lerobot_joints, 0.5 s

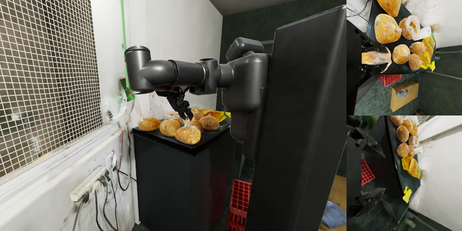R joints 25 -22 -74 -152 -6 72 88, 267 -442 255, 77 29 -57, 36 -93 1, 103. L joints 88 59 81 -161 76 38 -4, 279 204 163, 51 -50 -70, -70 -72 0, 34. Camera -599 519 416, 94 -23 -25, -24 -97 0
{"right_j1.pos": 25.0, "right_j2.pos": -22.0, "right_j3.pos": -74.5, "right_j4.pos": -152.3, "right_j5.pos": -5.6, "right_j6.pos": 72.1, "right_j7.pos": 88.2, "right_grip.pos": 100, "left_j1.pos": 87.8, "left_j2.pos": 59.4, "left_j3.pos": 81.3, "left_j4.pos": -160.8, "left_j5.pos": 76.3, "left_j6.pos": 38.2, "left_j7.pos": -4.1, "left_grip.pos": 33}

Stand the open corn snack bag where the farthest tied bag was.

{"right_j1.pos": 25.0, "right_j2.pos": -22.0, "right_j3.pos": -74.5, "right_j4.pos": -152.3, "right_j5.pos": -5.6, "right_j6.pos": 72.1, "right_j7.pos": 88.2, "right_grip.pos": 100, "left_j1.pos": 89.0, "left_j2.pos": 77.9, "left_j3.pos": 82.0, "left_j4.pos": -144.5, "left_j5.pos": 91.4, "left_j6.pos": 27.5, "left_j7.pos": 15.8, "left_grip.pos": 32}
